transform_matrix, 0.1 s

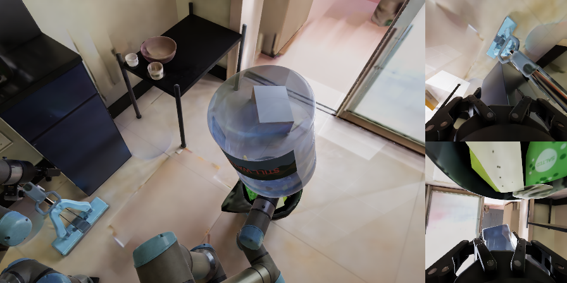R 450 -511 393, 91 -41 -11, 40 91 -8, 68. L 377 369 422, 45 1 -89, -2 100 0, 88. Camera -17 -273 1278, 55 3 -83, 5 -100 0
right matrix: -0.132 0.400 0.907 0.450 -0.027 0.913 -0.407 -0.511 -0.991 -0.078 -0.110 0.393; gripper: 0.068
left matrix: -0.893 -0.024 0.450 0.377 -0.020 1.000 0.013 0.369 -0.450 0.003 -0.893 0.422; gripper: 0.088

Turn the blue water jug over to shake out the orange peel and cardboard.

right matrix: -0.124 0.406 0.905 0.451 0.014 0.913 -0.408 -0.510 -0.992 -0.038 -0.119 0.391; gripper: 0.026
